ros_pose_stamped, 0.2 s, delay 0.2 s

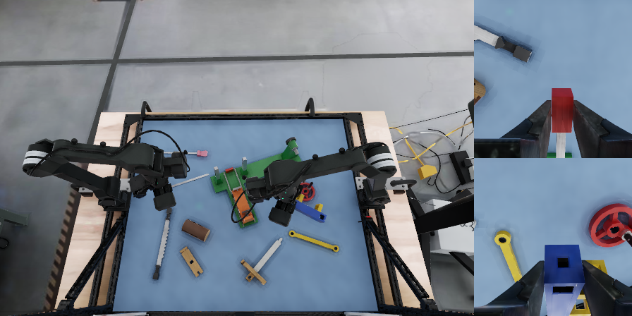R -41 -162 120, -3 -27 -96, 90 -42 9, 26. L 14 264 115, 0 -1 -100, 94 33 0, 15. Camera -301 10 1031, 42 1 -91, 0 -100 -1
right_pose: {position: {x: -0.0410, y: -0.1617, z: 0.1198}, orientation: {x: 0.838, y: 0.528, z: -0.086, w: 0.109}}
right_gripper: {position: 0.0261}
left_pose: {position: {x: 0.0138, y: 0.2635, z: 0.1149}, orientation: {x: 0.577, y: 0.817, z: -0.003, w: 0.004}}
left_gripper: {position: 0.0148}

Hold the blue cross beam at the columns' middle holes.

right_pose: {position: {x: -0.0209, y: -0.1421, z: 0.1352}, orientation: {x: 0.914, y: 0.394, z: -0.075, w: 0.060}}
right_gripper: {position: 0.0000}
left_pose: {position: {x: 0.0138, y: 0.2636, z: 0.1148}, orientation: {x: 0.577, y: 0.816, z: -0.003, w: 0.004}}
left_gripper: {position: 0.0000}
